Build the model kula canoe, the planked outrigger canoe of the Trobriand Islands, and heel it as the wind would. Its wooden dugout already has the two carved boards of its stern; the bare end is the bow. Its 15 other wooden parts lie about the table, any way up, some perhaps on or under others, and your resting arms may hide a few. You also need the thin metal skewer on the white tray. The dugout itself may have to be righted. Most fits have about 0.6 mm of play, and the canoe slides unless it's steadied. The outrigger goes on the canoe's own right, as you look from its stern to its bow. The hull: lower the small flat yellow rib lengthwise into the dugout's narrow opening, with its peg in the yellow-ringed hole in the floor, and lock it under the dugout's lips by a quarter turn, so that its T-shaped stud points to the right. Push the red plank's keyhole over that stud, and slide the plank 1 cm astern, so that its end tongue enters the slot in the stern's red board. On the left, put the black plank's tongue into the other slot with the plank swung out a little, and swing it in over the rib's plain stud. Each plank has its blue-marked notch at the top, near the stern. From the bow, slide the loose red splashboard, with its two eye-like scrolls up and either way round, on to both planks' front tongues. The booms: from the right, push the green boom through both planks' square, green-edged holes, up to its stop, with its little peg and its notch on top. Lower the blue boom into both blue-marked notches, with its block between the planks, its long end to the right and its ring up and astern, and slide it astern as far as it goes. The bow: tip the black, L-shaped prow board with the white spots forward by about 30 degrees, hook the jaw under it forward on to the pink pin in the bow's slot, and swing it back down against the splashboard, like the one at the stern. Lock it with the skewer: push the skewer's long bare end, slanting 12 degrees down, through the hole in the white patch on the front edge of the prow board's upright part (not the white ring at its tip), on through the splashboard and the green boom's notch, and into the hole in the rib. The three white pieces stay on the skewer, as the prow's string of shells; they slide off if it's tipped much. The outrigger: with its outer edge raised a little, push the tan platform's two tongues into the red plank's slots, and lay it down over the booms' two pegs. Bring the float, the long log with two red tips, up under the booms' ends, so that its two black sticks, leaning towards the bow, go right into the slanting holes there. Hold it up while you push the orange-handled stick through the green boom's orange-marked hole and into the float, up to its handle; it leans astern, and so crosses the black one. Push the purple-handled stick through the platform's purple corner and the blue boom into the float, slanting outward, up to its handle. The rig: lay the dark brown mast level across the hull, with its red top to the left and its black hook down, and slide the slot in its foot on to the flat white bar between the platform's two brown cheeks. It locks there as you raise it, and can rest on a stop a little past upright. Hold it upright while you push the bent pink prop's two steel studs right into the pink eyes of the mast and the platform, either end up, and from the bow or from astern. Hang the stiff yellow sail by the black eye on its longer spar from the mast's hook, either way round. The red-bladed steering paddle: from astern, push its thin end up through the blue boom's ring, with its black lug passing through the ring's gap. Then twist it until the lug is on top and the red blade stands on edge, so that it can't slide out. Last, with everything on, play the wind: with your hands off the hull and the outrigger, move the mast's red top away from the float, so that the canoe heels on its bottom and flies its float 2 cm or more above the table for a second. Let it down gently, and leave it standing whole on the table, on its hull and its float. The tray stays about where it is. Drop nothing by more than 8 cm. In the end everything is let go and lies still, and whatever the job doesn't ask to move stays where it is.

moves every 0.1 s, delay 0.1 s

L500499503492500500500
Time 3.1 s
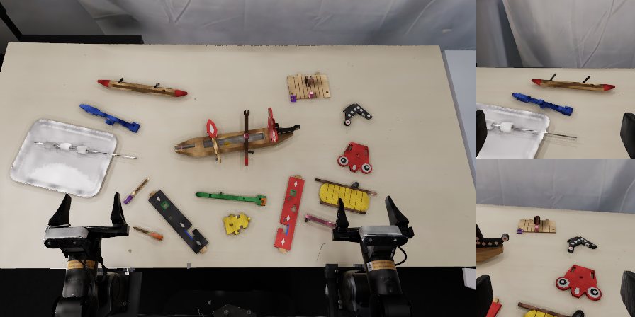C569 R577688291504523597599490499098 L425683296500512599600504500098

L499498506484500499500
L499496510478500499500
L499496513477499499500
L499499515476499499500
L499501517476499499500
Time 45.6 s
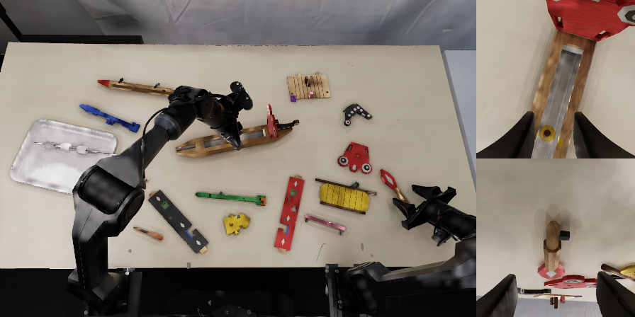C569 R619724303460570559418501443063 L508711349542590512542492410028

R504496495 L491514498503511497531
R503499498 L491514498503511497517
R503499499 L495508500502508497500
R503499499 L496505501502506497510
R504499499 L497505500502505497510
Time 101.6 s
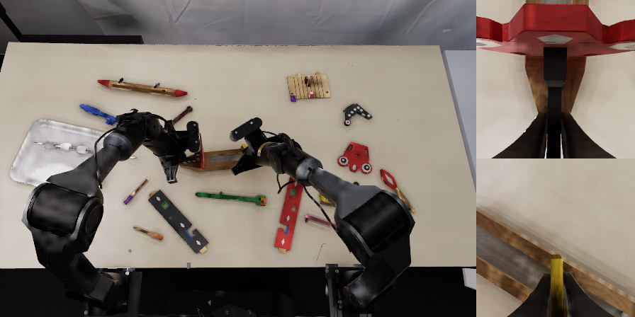C569 R514720333473587541581498558007 L473722329526596498509496400009

R502500499499515500493
R502501499499516500493
R502501499499517499493
R502501499499518499493
R502501500499519499493
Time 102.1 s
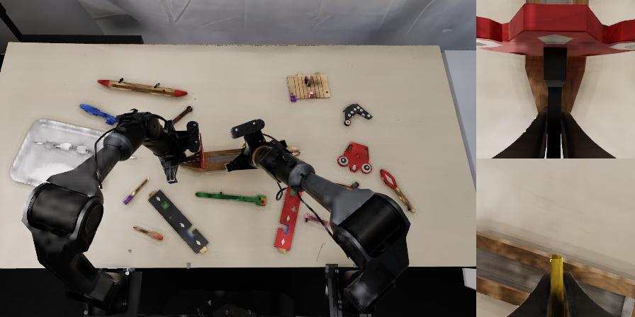C569 R514720333482587546592498539008 L473722329526596498509496400009

R502501500499520499493
R503501500499520499493
R503501500499520498493
R502500500500514498493
R502500500500508498493
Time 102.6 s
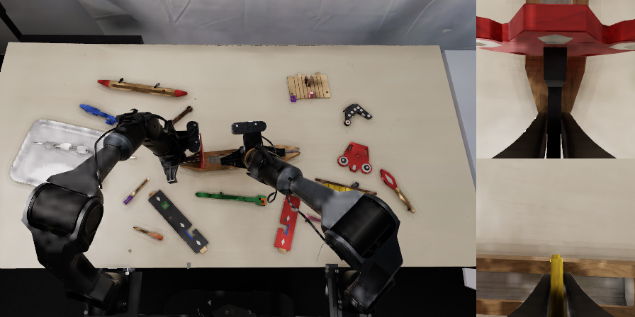C569 R514719333495587548599498514008 L473722329526596498509496400009

R502500500500503499493
hold
hold
R501500500500501499514 L500500500500500500514
R501500500500501499511 L500500500500500500513
R500500500500500499507 L500500500500500500509
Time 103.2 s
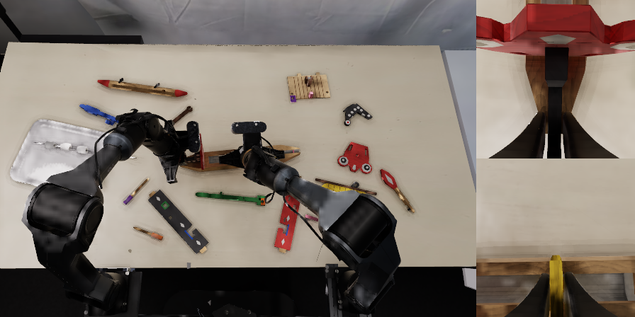C569 R514720332497588548599498510014 L473722329526596498509495400015

R500498502
R500497503
R500497503
R501483500 L501484500
R501470497 L502470500
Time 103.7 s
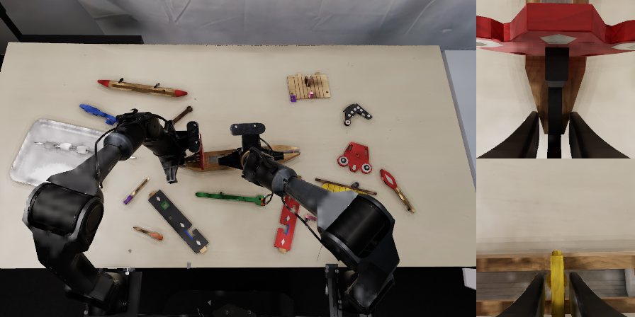C569 R514720332498588548599497510017 L473722330527596498509496400020

R510465494499503502511 L503459502504500499500
R518467491497506504511 L502454504508500498500
R523474490495507504505 L500457505509501498500
R530484486492509504515 L505459506509499496500
R536492481490510505515 L510460506508497495500
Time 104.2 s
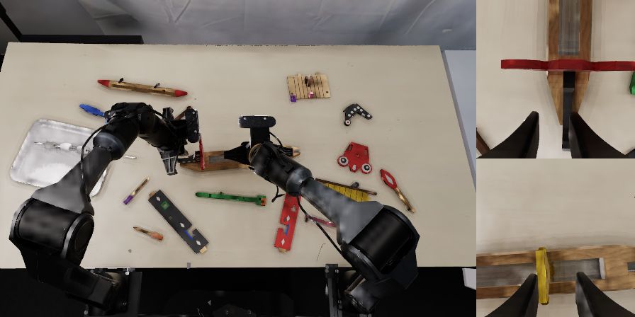C569 R519708330499589546600499504031 L475706332531595506509504400020

R537496479489510505507 L513462506507495494500
R534505476488510504510 L522471503502492491500
R531514473486509503510 L529481501497490489500
R528518474486508502505 L530488499494490489500
R525521472485507501508 L531493498491490489500
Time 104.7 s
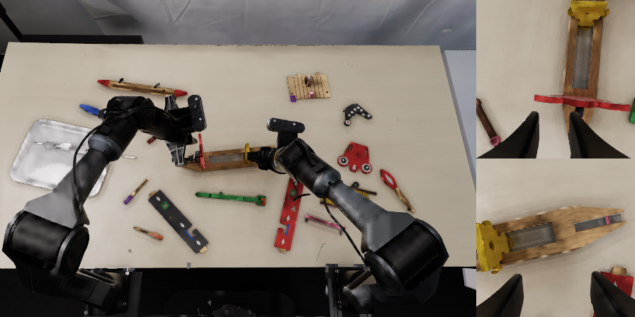C569 R533709321500595531599503489051 L483694335540591515518508402020

R524522470485507501508 L532498498489490490500
R521521471486506501500 L530500498489491491500
R520521468485507501500 L531501496488491491500
R519521466484507502500 L532501496487490490500
R517519468486507502500 L530500496488491491500
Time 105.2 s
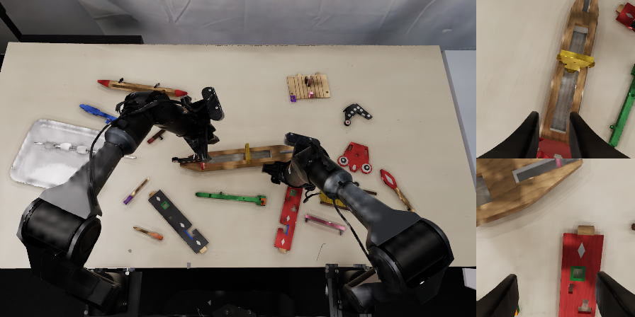C569 R542717311502599511598501479058 L496693335550586509530492405020

R511512478490505502500 L534500494486490491500
R505506488495503501500 L538500493484489490500
R502502495 L528500494487492493500
R501502496 L529500493486491492500
R501502496 L533499492485490491500
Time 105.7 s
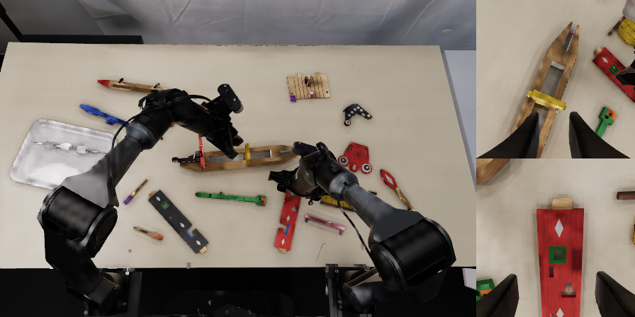C569 R545721305501600502597500474058 L509694334560580502540472413020

R501502496 L526499493488492493500
R501502496 L526499493487493494500
R501501497 L525499493487494495500
L525499493487493495500
L517499493491495496500
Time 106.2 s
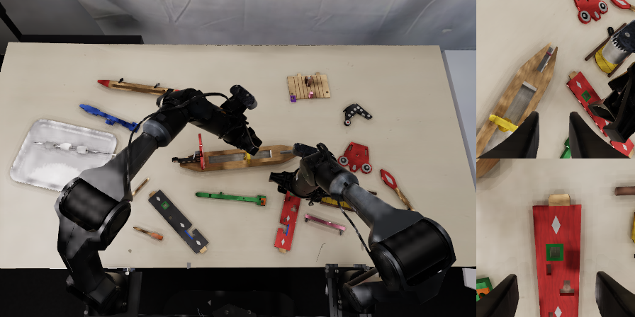C569 R546721304501600501597499474058 L521695332567574496546454424020

L514499494492496497500
L513499495493497497500
L513499495493497497500
L511499495493497497500
L510499496494497498500
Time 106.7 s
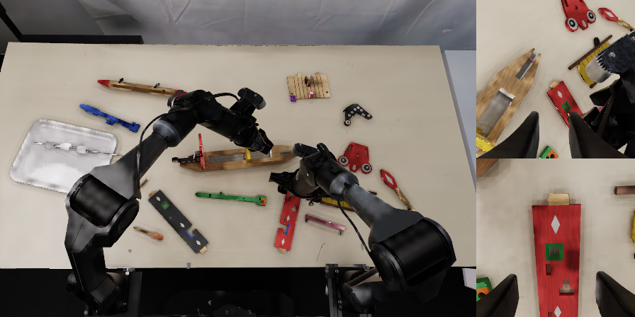C569 R546721304501600501597499474058 L527695331570571492548445432020

L509498496494498498500
L509498496495498498500
L508499495495498498500
L506499496496499499500
L503499498
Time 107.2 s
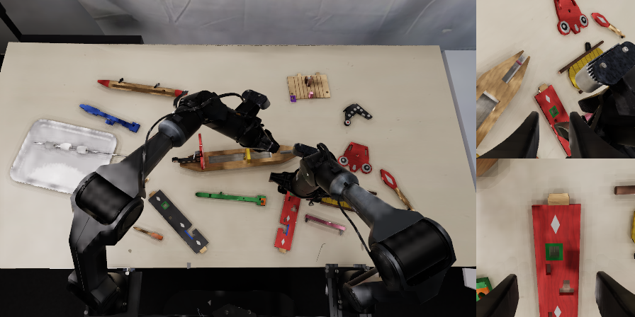C569 R546721304501600501597499474058 L530695329572568490549440437020

hold
L500499498
L500499498
L500499498
hold
hold
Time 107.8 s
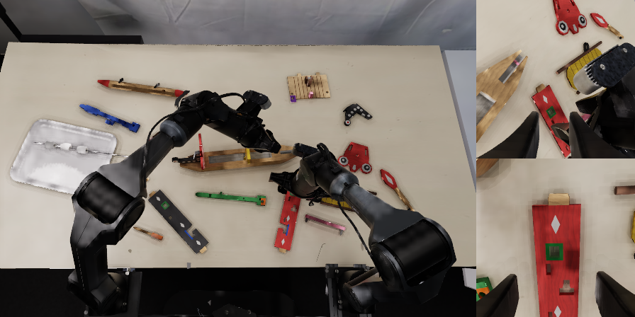C569 R546721304501600501597500474058 L531695329572568489549439438020

hold
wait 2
R500511500
R500522500
R500520501
R498520503
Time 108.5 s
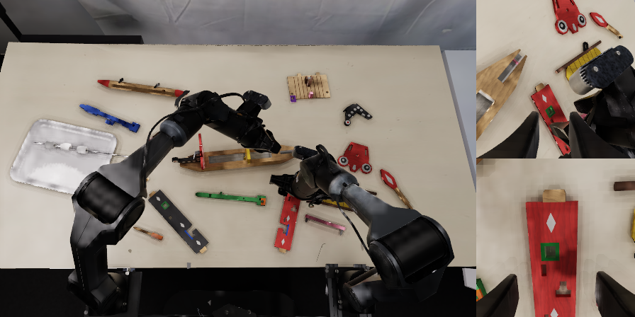C569 R546724303501600499597499474058 L531695329572568489549438438020

R498520504
R498519503
R498516502
R498510502
R498506502
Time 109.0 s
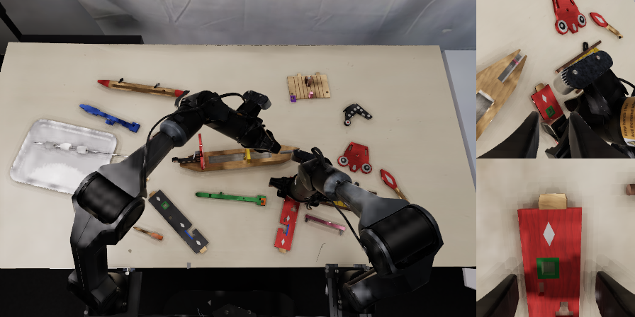C569 R546730303501600500596499474058 L531695329572568489549438438020

R498504502
R498504502
R498504502
R498504502
R498503501500499500460
R498501501500499500460
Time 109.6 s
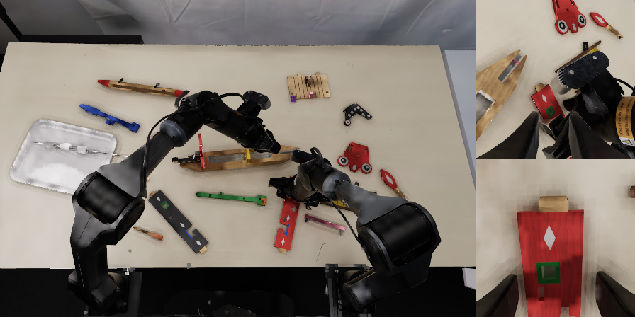C569 R546731303501600500596499474051 L531695329572568489549438438020

R498501501500499500460
R498501501500500500460
R498500501500500500460
R499500501500500500460
R499489501
R500476500
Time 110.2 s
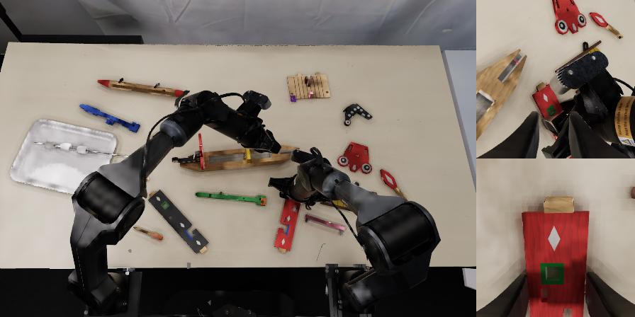C569 R546731304501600500597499474042 L531695329572568489549438438020

R500478500
R501484498
R502492499
R502494500
R502494500
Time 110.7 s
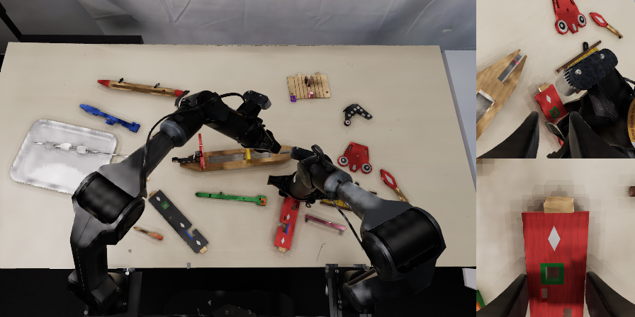C569 R545727304500600500597499475042 L531695329572568489549438438020

R502494500
R502495500
R501497501
R501498501
hold
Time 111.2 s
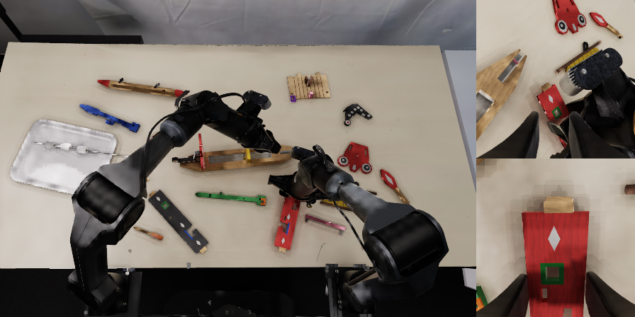C569 R545726304500600500597500474042 L531695329572568489549438438020

hold
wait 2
R499483500500500503490
R497465499499501507490
R493465499499502514490
R488475499499502519490
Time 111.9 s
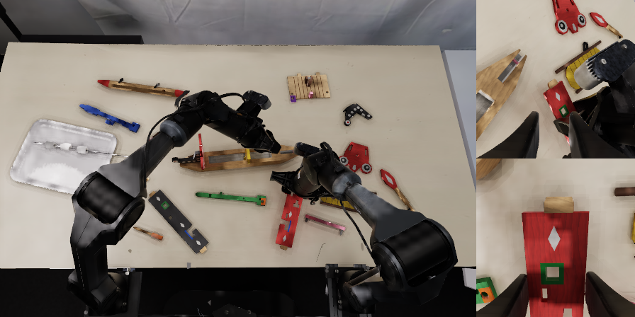C569 R546719304497600501596503473042 L531695329572568489549438438020

R487484502501503521490
R487486505504503522490
R489485509506504521490
R491483514509505521490
R494481519512507520490
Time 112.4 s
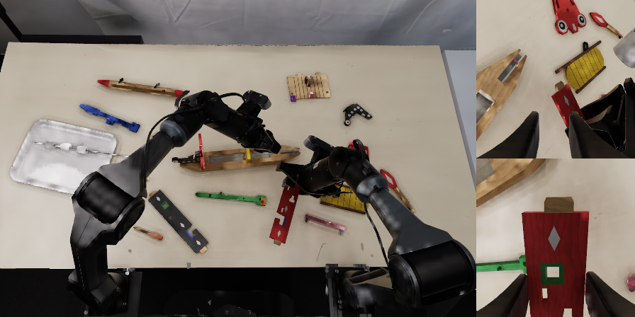C569 R542711306468595504589531468042 L531695329572568489549438438020

R497480522513508518490
R502478525515508516490
R505477527516509515490
R510476527517510513490
R514476528518511511490
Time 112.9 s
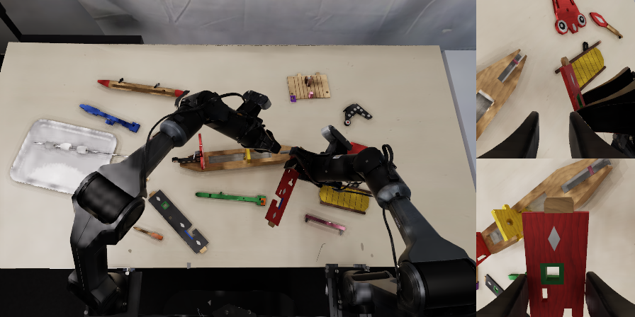C569 R542702315448582526575558467042 L531695329572568489549438438020

R518476528518512509490
R521476528518513508490
R520481528517513506490
R516487526514511505490
R513492523512510503490
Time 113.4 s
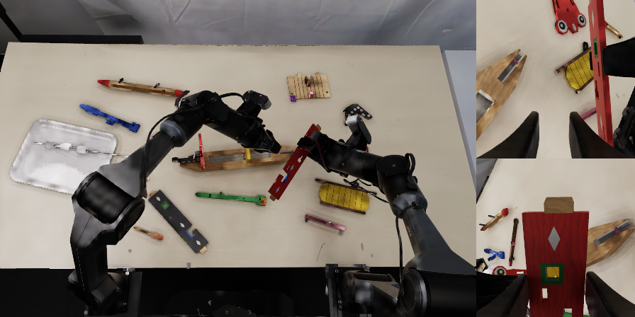C569 R548692326445565552561574472042 L531695329572568489549438438020

R509497515507507502490
R503505511503504500490
R499511509
R496514508
R495513507
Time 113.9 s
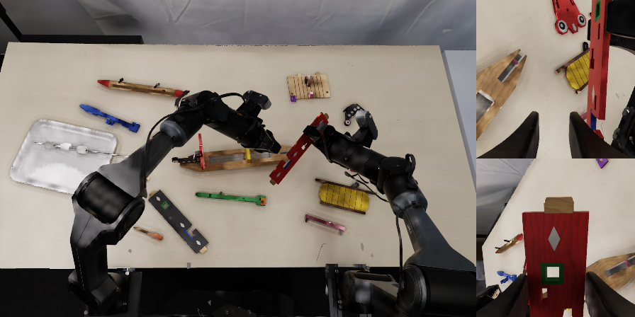C569 R551691332448559562558578475042 L531695329572568489549438438020

R495512506
R495511506
R495511507
R496509506
R497507504
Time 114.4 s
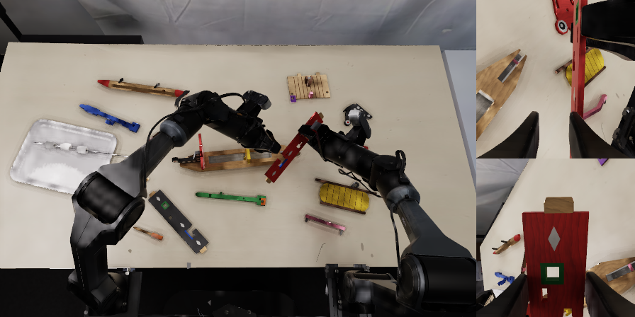C569 R548694334448559562558578475042 L531695329572568489549438438020

R499505503
R499504503
R499504502
R499504502
R500503502
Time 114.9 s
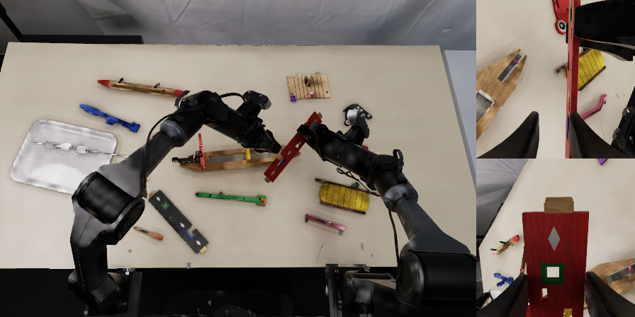C569 R548695335448559562558577474042 L531695329572568489549438438020

R500502501
hold
hold
hold
L507500499501499499500
L514500497502499498500
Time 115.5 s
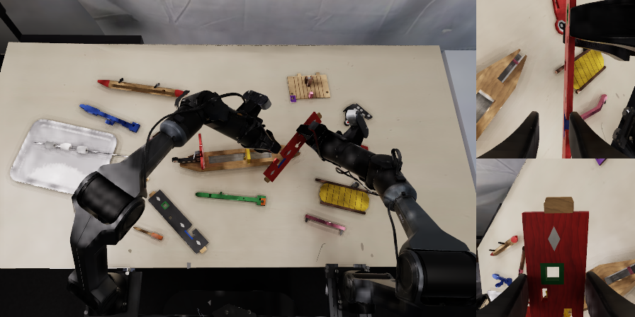C569 R548695335449560562558577474042 L531695329572568489549438438020

L517500497502499498500
L513501499
L509504503
L508507505
L508509505
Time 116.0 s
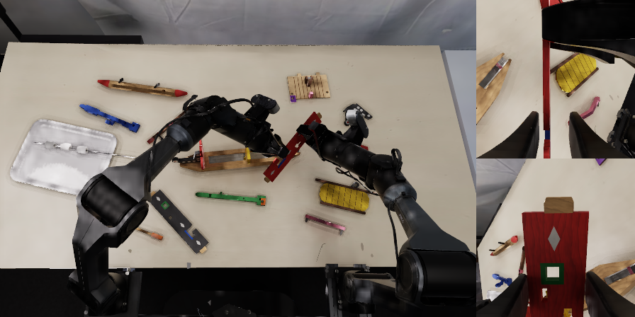C569 R548695335449560562558577474042 L536695326574567489547438437020

L508510504
L506508504
L506508504
L507507504
L505506504
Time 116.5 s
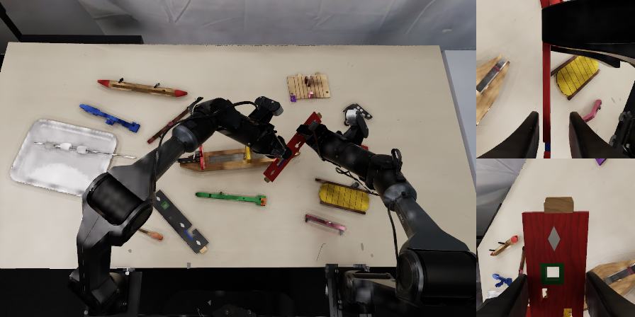C569 R548695335449560562558577474042 L538697326573567489547438437020

L503505504
L502504505
L502504505
L502504505
L501503504
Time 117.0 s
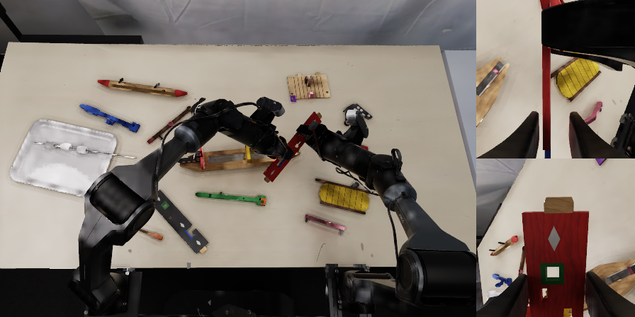C569 R548695335449560562558577474042 L539698326574567490547438437020

L501502502501499500480
L500501501501499500480
L500500500500500500493
hold
hold
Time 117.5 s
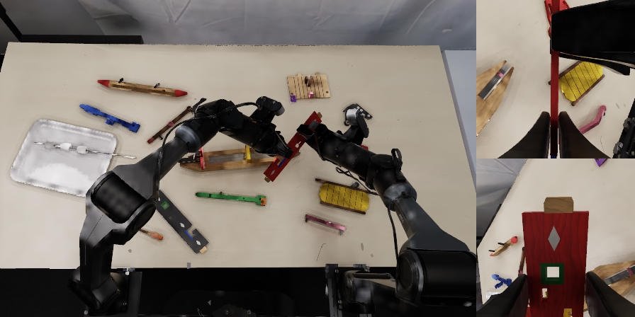C569 R548695335449560562558577474042 L539699328574567491548439437005

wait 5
R499500500499500500514
R500500500499500500512
R500500500500500500509
hold
hold
hold
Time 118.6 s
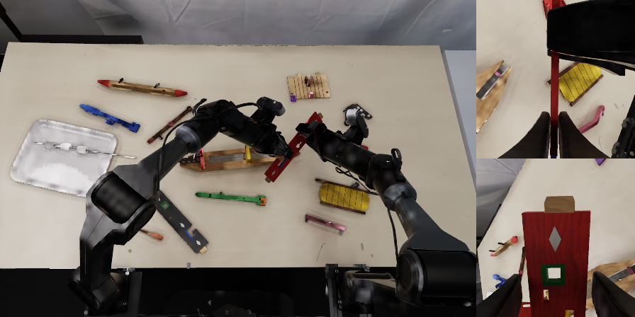C569 R548695335449560562558577474053 L539699327574567491548438438005

R509491491499500500500
R518483483
R518483483499501501500
R516490497492504504500
R514496511486507507500
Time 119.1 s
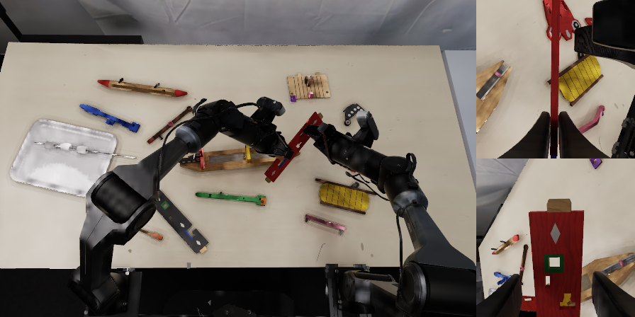C569 R552691332449560561558577473053 L539699327574567491548438438005

R518499520482511508500 L494500505503499501496
R520504522480513508500 L488500508505499502496
R523508521479514507500 L484501510506499503496
R525509521479514506500 L480502513507499503496
R524513518479515505500 L479503514508499504496
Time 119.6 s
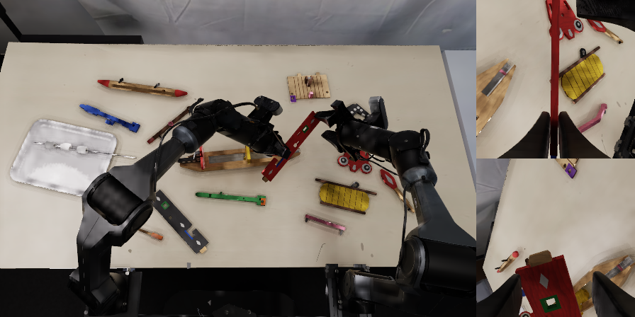C569 R559691340451569553544572447053 L537698328573568492549440436005

R522517515479515504500 L479503514509499504496
R515525509478514503500 L480502514509499504496
R510530505478513502500 L480502514509499504496
R504534501478512501500 L480502514508499504496
R499537498478510501500 L479502513508499505496
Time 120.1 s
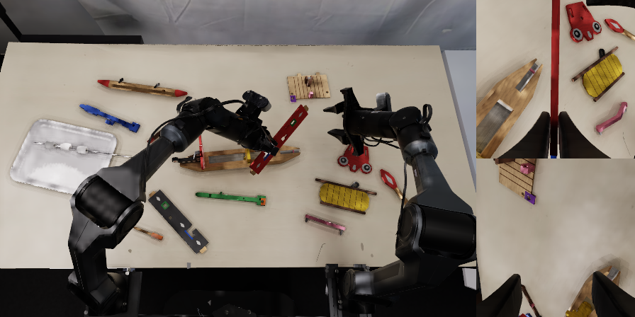C569 R565699346456581539529554421053 L529698332570571499552448432005

R497532497481508500500 L478502513508500505496
R497526497485507499500 L478502512508500505496
R498521497488506498500 L469502512512501507496
R498519497489506498500 L461502513515501510496
R499513497492504499500 L467502511513501508496
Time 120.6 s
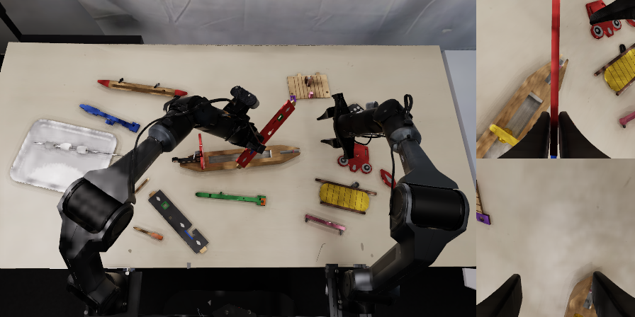C569 R564711345460589524521534408053 L520697336566575506555458428005

R497513496491504499500 L473501499513506510496
R495515496490505498500 L477501486513510512496
R492516494489505497500 L483501472512514514496
R490515493489504497500 L492501463510517514496
R493510494492503498500 L498502472507513510496
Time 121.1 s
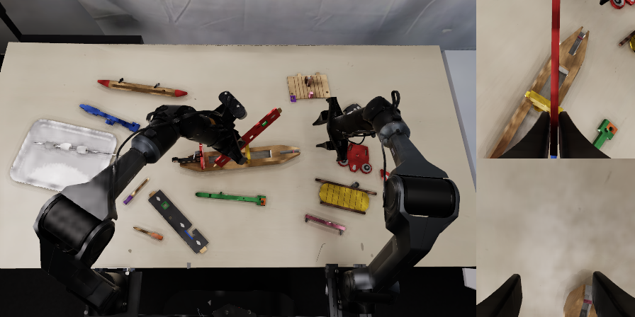C569 R561717343463592514516521404053 L510696331556582512551478417005

R491508494493502498500 L497506472506514511496
R490507493492503497500 L495509469506516513496
R486507491492502497500 L495517473508518516496
R485506489491502496500 L495524481509518517496
R484505489492502496500 L496534495510517517496
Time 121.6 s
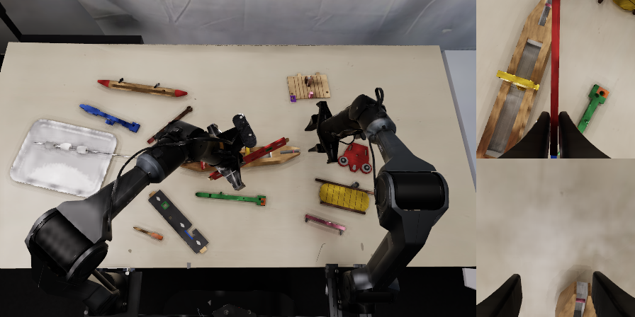C569 R556720341466594505515511402053 L511698319545589510534493406005

R486504490492502496500 L498539505510515515496
R491503493494502497500 L499534509508511512496
R493503493495502497500 L501530509507510509496
R494503494496502497500 L501526508506509508496
R494502494496501497500 L502524508506509507496
